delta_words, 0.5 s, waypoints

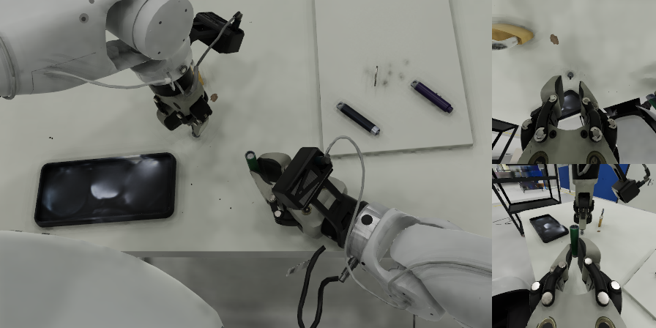R -119 791 407, -81 0 58, 58 0 81, 11. L -220 821 509, 0 100 1, 76 1 -65, 28. Camera 860, -15 87 46, 99 17 0

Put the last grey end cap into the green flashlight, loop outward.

R tipaway 0 close 11 L left 1 down 11 away 2 close 19
